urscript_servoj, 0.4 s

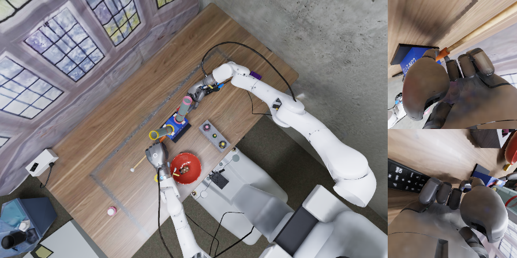R joints -7 -29 -46 -35 3 14 56, 608 -146 50, -47 66 -59, -79 -2 62, 18, tips -44 -147 234, -43 -175 234, -17 -140 135, 2 -140 134, 18 -144 125. L joints 49 35 30 -91 58 0 9, 609 113 53, 47 -24 -85, 88 0 48, 15, tips -56 152 225, -56 177 225, -28 144 137, -6 147 132, 11 152 128. Camera 395 82 1123, 11 -13 -98, -74 -68 0
servoj([-0.1190, -0.5021, -0.7942, -0.6183, 0.0471, 0.2389, 0.9845]) # right
rq_move(207) # right
set_thumb([-0.044, -0.147, 0.234]) # right
set_index([-0.043, -0.175, 0.234]) # right
set_middle([-0.017, -0.140, 0.135]) # right
set_ring([0.002, -0.140, 0.134]) # right
set_little([0.018, -0.144, 0.125]) # right
servoj([0.8569, 0.6164, 0.5275, -1.5807, 1.0083, -0.0034, 0.1529]) # left
rq_move(214) # left
set_thumb([-0.056, 0.152, 0.225]) # left
set_index([-0.056, 0.177, 0.225]) # left
set_middle([-0.028, 0.144, 0.137]) # left
set_ring([-0.006, 0.147, 0.132]) # left
set_little([0.011, 0.152, 0.128]) # left

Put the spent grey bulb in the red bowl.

servoj([-0.1180, -0.5021, -0.7945, -0.6211, 0.0485, 0.2368, 0.9859]) # right
rq_move(255) # right
rq_move(255) # left
